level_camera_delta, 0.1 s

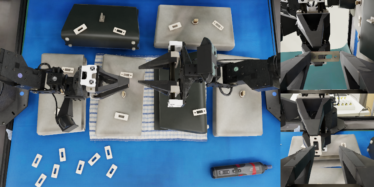R 2 567 169, -100 3 3, 3 0 100, 30. L -43 581 147, 100 7 -3, -7 100 0, 36. Camera 778, -1 98 21, 100 1 0

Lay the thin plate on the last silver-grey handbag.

R494505490501498500501 L509495505501498495489
